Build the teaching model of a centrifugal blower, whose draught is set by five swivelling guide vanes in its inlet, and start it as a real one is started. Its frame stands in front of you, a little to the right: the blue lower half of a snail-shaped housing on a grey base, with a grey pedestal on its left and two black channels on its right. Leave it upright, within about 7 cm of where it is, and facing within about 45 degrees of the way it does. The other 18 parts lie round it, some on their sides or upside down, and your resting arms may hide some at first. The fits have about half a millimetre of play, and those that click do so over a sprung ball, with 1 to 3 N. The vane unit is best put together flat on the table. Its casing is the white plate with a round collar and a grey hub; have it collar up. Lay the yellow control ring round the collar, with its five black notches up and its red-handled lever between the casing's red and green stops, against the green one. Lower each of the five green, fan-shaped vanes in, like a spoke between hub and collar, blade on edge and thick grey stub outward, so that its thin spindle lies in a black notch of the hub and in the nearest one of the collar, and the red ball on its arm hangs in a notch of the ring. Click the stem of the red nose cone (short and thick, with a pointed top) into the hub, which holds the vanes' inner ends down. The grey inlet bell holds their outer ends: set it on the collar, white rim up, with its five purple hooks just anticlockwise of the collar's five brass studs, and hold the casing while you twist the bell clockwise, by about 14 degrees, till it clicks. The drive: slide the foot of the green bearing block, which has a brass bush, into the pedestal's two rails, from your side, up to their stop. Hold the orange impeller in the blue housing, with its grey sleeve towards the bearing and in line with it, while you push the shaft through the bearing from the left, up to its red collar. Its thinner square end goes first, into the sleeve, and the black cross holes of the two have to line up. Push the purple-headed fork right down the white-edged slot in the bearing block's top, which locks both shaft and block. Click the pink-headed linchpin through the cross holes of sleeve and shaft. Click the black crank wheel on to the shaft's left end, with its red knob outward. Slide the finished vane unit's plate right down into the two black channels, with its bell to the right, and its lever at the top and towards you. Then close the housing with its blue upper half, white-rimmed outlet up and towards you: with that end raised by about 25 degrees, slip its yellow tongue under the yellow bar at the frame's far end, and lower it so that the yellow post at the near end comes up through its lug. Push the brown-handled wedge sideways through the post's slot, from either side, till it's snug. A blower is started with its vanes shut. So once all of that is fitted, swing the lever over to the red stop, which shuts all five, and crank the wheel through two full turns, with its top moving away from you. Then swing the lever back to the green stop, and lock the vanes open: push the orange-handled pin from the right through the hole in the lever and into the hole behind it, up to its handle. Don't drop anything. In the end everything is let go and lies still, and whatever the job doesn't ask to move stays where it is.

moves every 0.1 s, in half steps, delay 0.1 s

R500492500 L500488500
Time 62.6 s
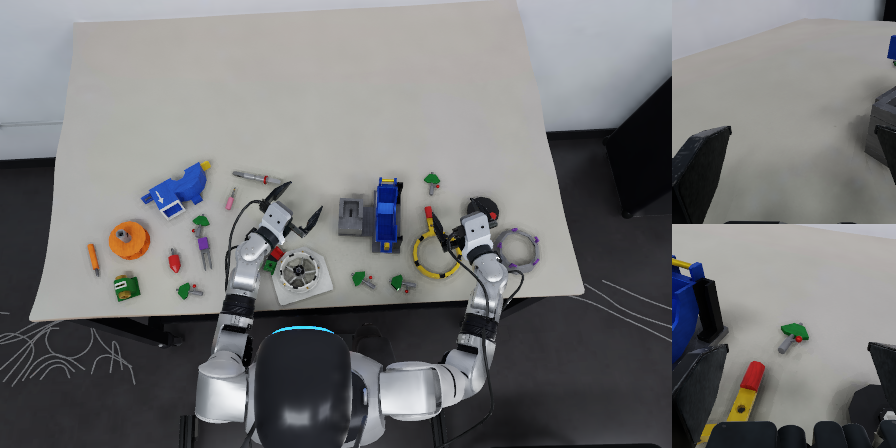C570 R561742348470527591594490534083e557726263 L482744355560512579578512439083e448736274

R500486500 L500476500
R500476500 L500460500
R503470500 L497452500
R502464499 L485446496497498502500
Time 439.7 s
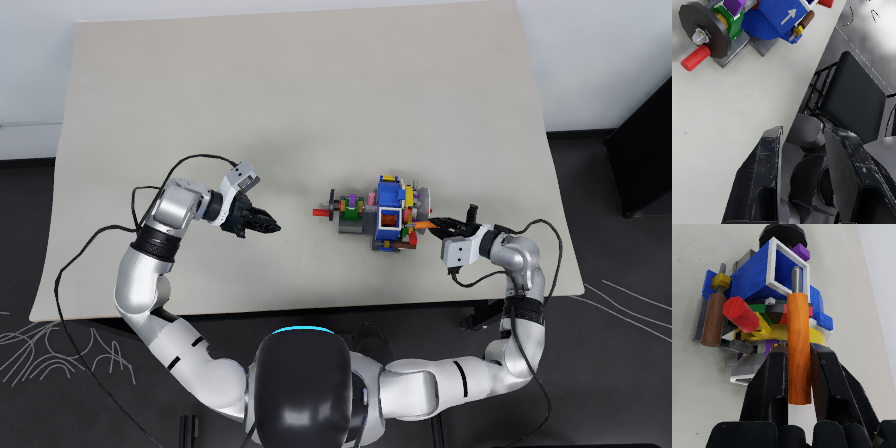C570 R550726332432551552503431572011e569705266 L472708325578563495542443430023e425682289

R554572503491522484490
R524560500493516487490
R497538500496508491490
R484522502496504495490
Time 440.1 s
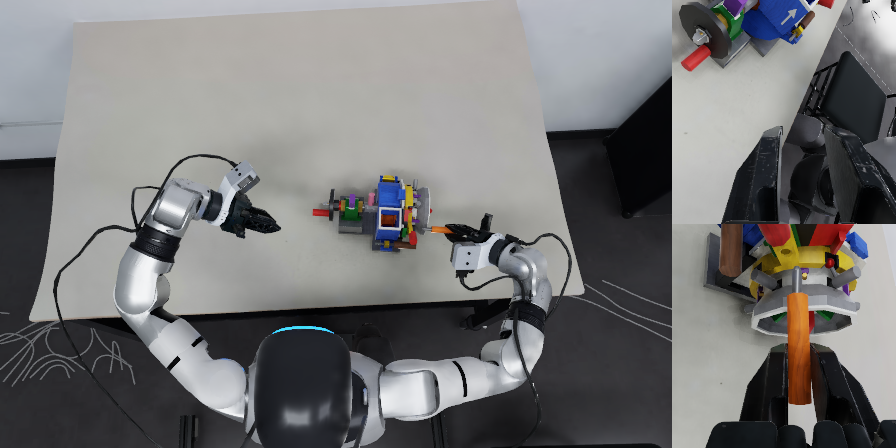C570 R553735333439556556506432573011e569707266 L472708325578563496542443430023e425682289

R480512500
R484508499
R496506498
R503506498
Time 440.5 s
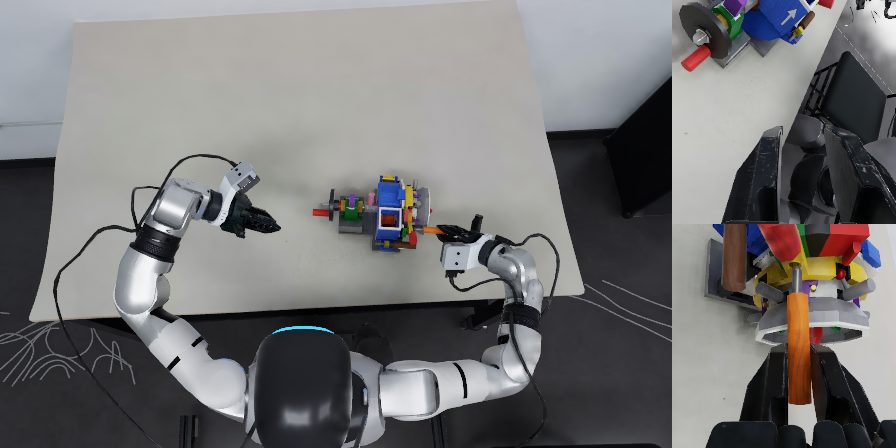C570 R550735333439556556506433574011e569707264 L472708325578563496542443430023e425682289

R508506497
R508506497
R508506497
R508506497
R505504496
R503504498
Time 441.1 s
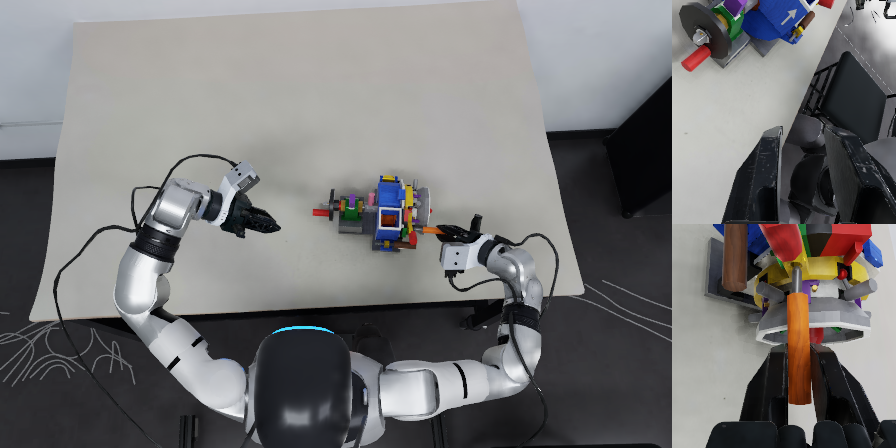C570 R551736333440557556506433574011e569707264 L472708325578563496542443430023e425682289

hold
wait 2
R500498503
R498498504
R496500505502500499490
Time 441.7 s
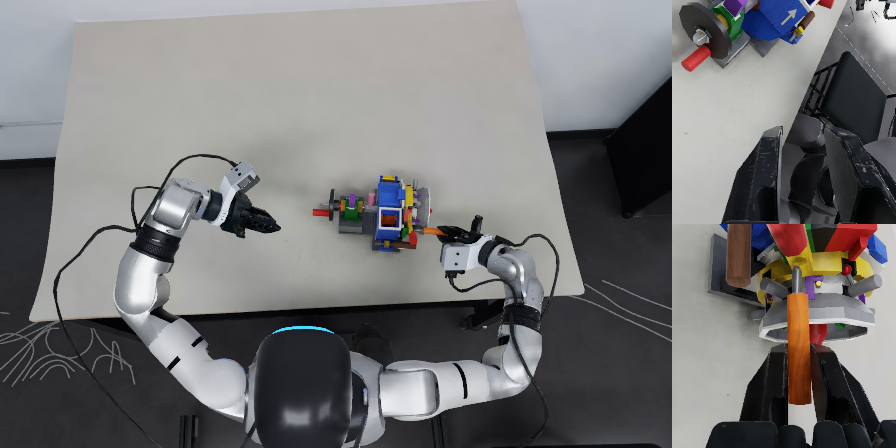C570 R551736333440557556506433574011e569707264 L472708325578563496542443430023e425682289

R496502505
R495500504
hold
hold
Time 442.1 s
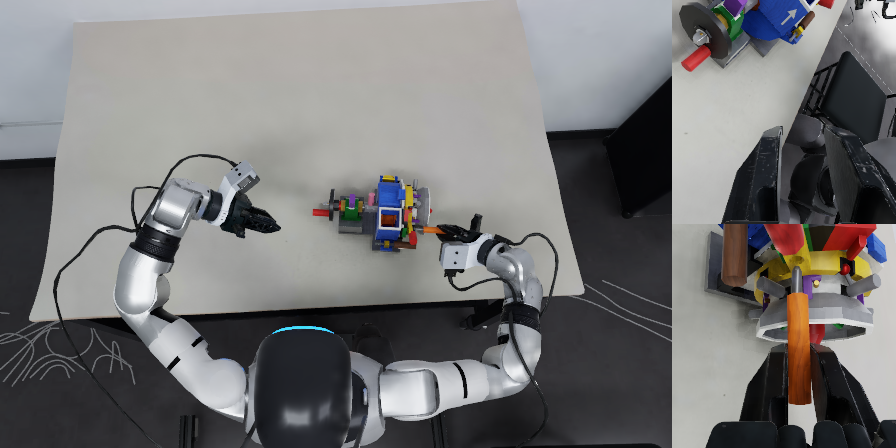C570 R551736333441558556505433574011e569707265 L472708325578563496542443430023e425682289

hold
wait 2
R496500501
R494500499
R493500500
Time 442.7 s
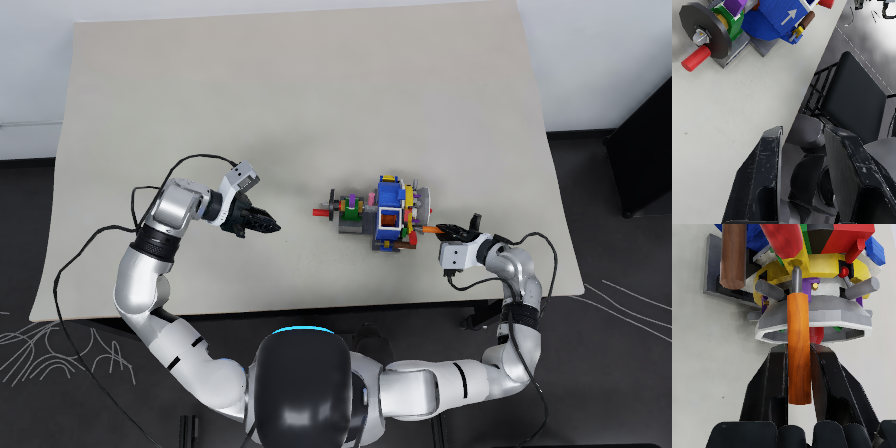C570 R550736333441557556505433574011e569707264 L472708325578563496542443430023e425682289

R494500499
R494500499
R494500499
R496500501
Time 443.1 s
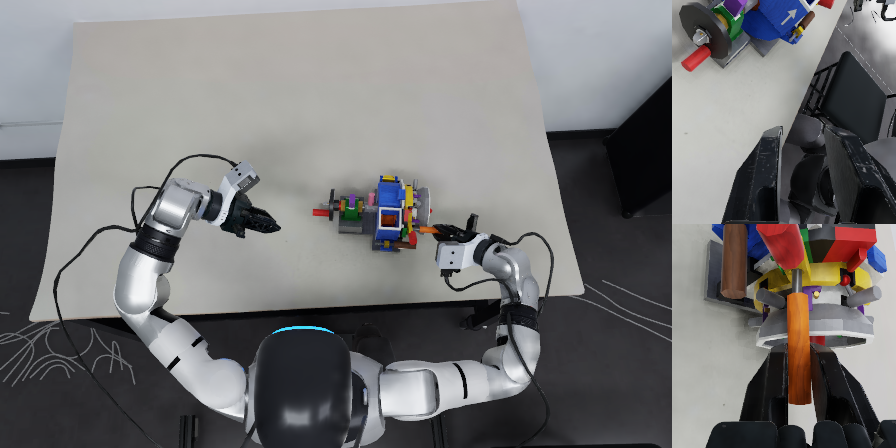C570 R549736333440557556505433574011e569707264 L472708325578563496542443430023e425682289

R494498502
R491500501
R486500501500500497490
R486500501
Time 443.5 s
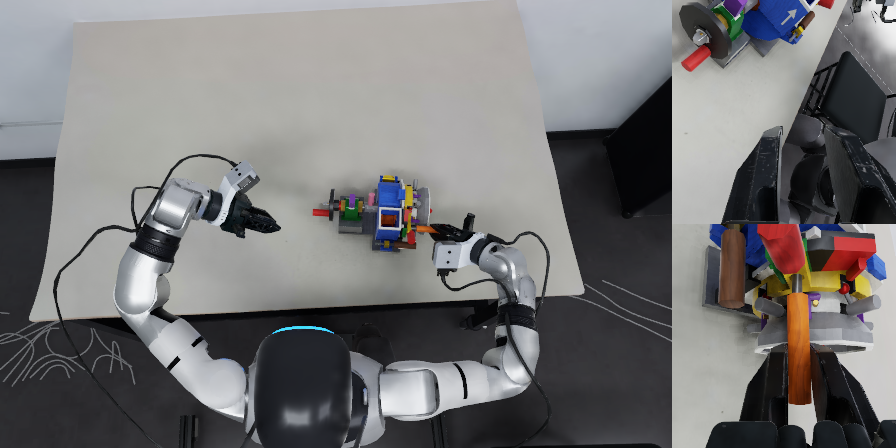C570 R547736334440557557505433574011e569707264 L472708325578563496542443430023e425682289

R487500499
R488500501
R488500501
R490500500
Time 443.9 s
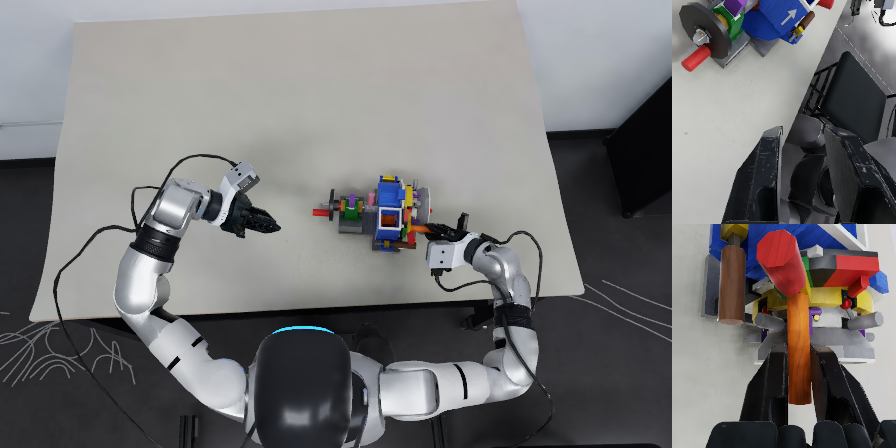C570 R544736334441557556505433574011e569707263 L472708325578563496542443430023e425682289

R494500499
R494500499
R500500500
hold
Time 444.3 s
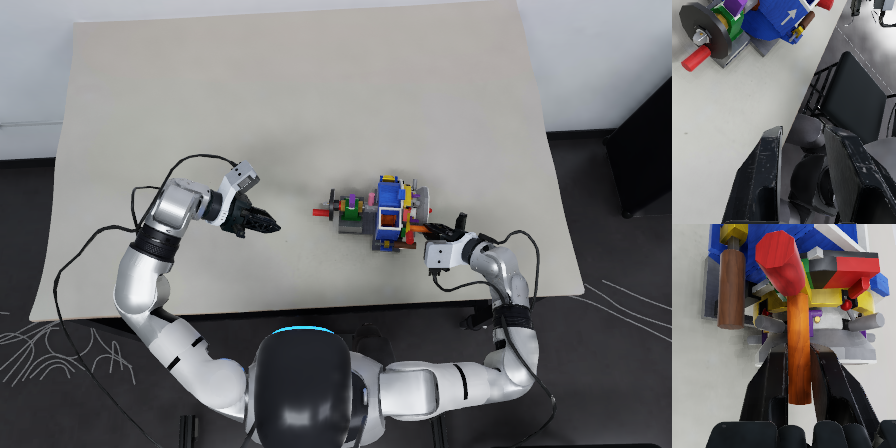C570 R544736334442558557505433574011e570706263 L472708325578563496542443430023e425682289

hold
hold
hold
R500500500500500500514
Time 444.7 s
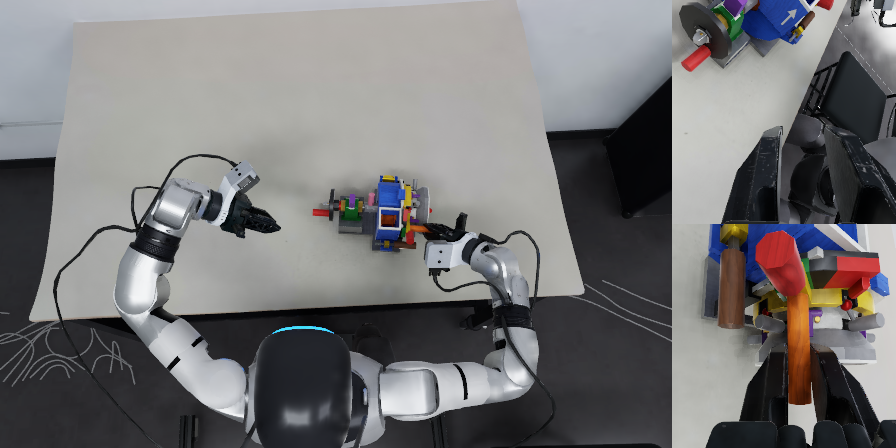C570 R544736334441558557505433574012e570707263 L472708325578563496542443430023e425682289

R500500500500500500511
R500500500500500500508
hold
hold
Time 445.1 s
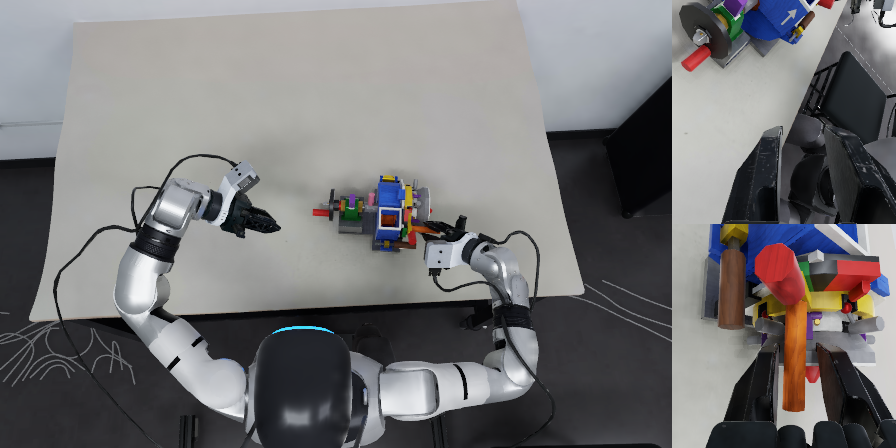C570 R544736334441558557505433574021e570706262 L472708325578563496542443430023e425682289

hold
R513486488
R526474474
R532464459
R530458453
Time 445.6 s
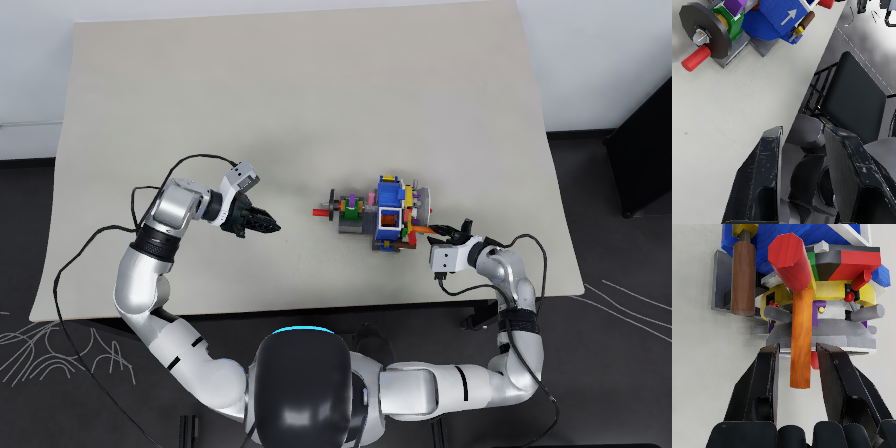C570 R549734328442560556504434575021e571702258 L472708325578563496542443430023e425682289

R532458452
R527454463507498503500
R524458472507500503500
R517470485507500503500
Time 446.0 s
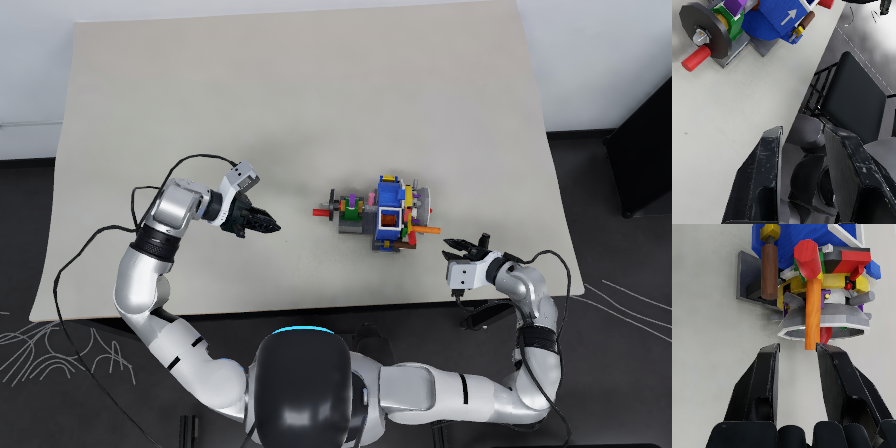C570 R553729321442559556504434575021e572698254 L472708325578563496542443430023e425682289

R514476505
R513482518
R516488518
R515498511
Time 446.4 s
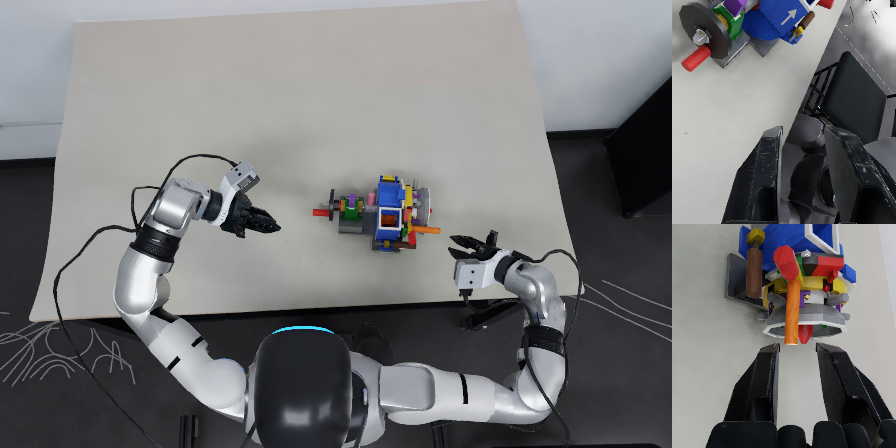C570 R555725323441557557503431572021e572697254 L472708325578563496542443430023e425682289

R513498511
R511498509
R511498509
R511496509500502500500
